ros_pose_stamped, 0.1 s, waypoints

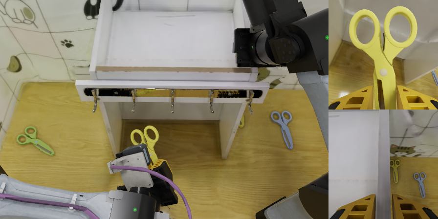R 282 -159 392, 66 -4 -75, -8 -100 -1, 13. L 115 47 235, 89 -19 -42, -1 -92 40, 20. Camera -164 45 895, 53 -4 -85, -7 -100 0
right_pose: {position: {x: 0.2825, y: -0.1595, z: 0.3921}, orientation: {x: 0.935, y: -0.039, z: 0.352, w: 0.009}}
right_gripper: {position: 0.0129}
left_pose: {position: {x: 0.1146, y: 0.0468, z: 0.2354}, orientation: {x: 0.837, y: 0.102, z: 0.508, w: 0.175}}
left_gripper: {position: 0.0196}

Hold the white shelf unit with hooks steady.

right_pose: {position: {x: 0.2825, y: -0.1594, z: 0.3921}, orientation: {x: 0.935, y: -0.038, z: 0.353, w: 0.016}}
right_gripper: {position: 0.0000}
left_pose: {position: {x: 0.1140, y: 0.0213, z: 0.2743}, orientation: {x: 0.805, y: 0.074, z: 0.561, w: 0.179}}
left_gripper: {position: 0.0000}
